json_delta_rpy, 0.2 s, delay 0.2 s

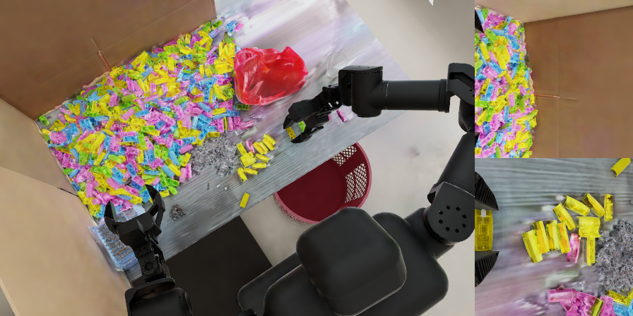R 415 -201 37, 5 50 -87, 99 -11 -1, 44. L 471 297 252, 94 -14 -30, -14 -99 2, 94. Camera 147 167 1326, 22 -14 -97, -54 -84 -1

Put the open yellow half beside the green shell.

{"right": {"position": {"x": -0.1, "y": 0.2, "z": -5.4}, "grip": 0.35}}
